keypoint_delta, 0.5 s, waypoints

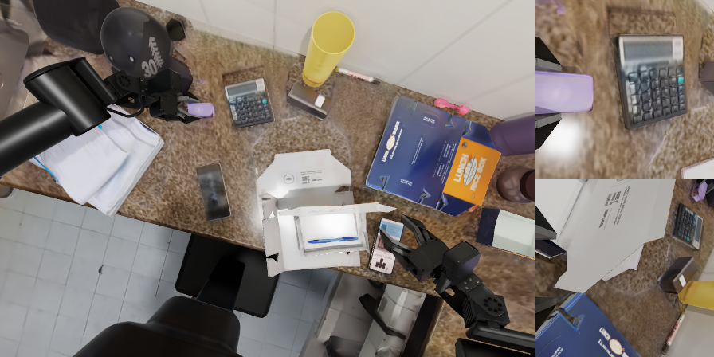R 314 572 -112, -35 73 59, 87 2 50, 56. L -213 683 212, 58 81 3, 7 -1 -100, 41. Camera 724, 0 100 1, 100 0 0

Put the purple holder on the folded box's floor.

R500500500503500502496500498 L501464503500500516502498492
